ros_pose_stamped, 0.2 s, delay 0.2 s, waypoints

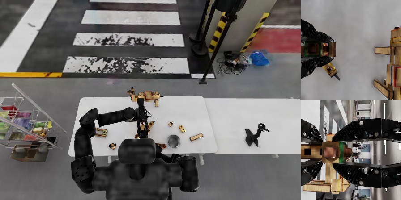R 503 -9 164, 100 7 -1, 7 -100 1, 31. L 470 -11 228, 26 1 -96, 7 -100 0, 31. Camera -94 -38 1429, 53 -4 -85, -4 -100 2
right_pose: {position: {x: 0.5029, y: -0.0094, z: 0.1637}, orientation: {x: -0.710, y: -0.027, z: -0.704, w: 0.020}}
right_gripper: {position: 0.0309}
left_pose: {position: {x: 0.4696, y: -0.0115, z: 0.2283}, orientation: {x: -0.991, y: -0.034, z: -0.133, w: 0.002}}
left_gripper: {position: 0.0310}

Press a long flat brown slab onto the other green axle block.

right_pose: {position: {x: 0.4989, y: -0.0092, z: 0.1637}, orientation: {x: -0.710, y: -0.026, z: -0.704, w: 0.019}}
right_gripper: {position: 0.0165}
left_pose: {position: {x: 0.4696, y: -0.0115, z: 0.2283}, orientation: {x: -0.991, y: -0.035, z: -0.132, w: 0.001}}
left_gripper: {position: 0.0160}
